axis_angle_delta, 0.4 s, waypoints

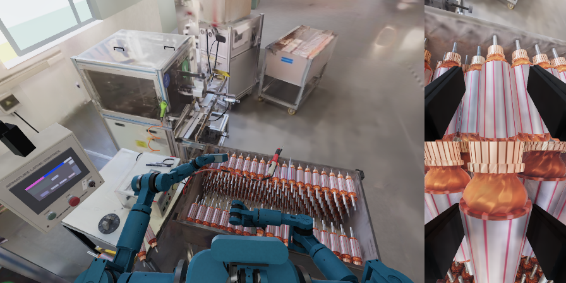R 405 -158 -9, 1 -47 -88, 19 87 -46, 47. L 806 63 128, 68 -37 -63, -22 -93 30, 53. Camera -116 59 1202, 70 5 -71, 5 -100 -2

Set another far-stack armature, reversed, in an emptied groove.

right position: -0.1 -0.2 -0.3; rotation: -0.58 -0.25 -0.78 0.3; gripper: 0.3
left position: 0.0 0.0 0.0; rotation: -0.30 0.44 -0.85 0.1; gripper: 5.2
